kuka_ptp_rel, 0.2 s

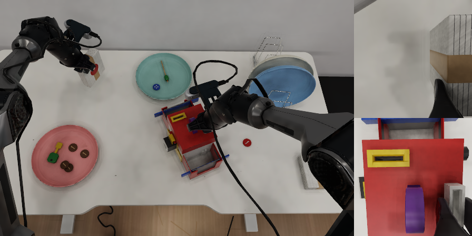R joints 33 108 -62 -9 30 18, 335 -103 140, 24 9 -97, 36 -93 0, 20. L joints 0 133 -110 -9 55 31, 527 273 141, 23 -13 -96, -46 -89 1, 28. Camera -2 1 854, 44 -2 -90, -1 -100 2

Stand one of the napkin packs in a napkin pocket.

R: PTP_REL {A1 -0.05, A2 -0.02, A3 0.12, A4 0.18, A5 -0.06, A6 0.22}
R: GRIP(37.8)
L: PTP_REL {A1 0.05, A2 -3.64, A3 0.49, A4 0.07, A5 0.77, A6 0.01}
L: GRIP(22.4)
